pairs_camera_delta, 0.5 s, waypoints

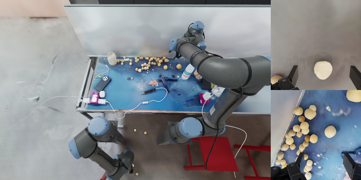R 323 -309 1031, -28 35 89, 46 87 -19, 67. L -32 951 1468, 30 43 85, -11 -87 47, 87. Camera 952, -1 -47 -88

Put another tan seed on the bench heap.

R: position x=-1 y=+0 z=-1 rotation rx=+0.0 ry=-0.1 rz=+0.0 grip=-1 | L: position x=+0 y=+1 z=-1 rotation rx=+0.0 ry=-0.3 rz=+0.3 grip=-75
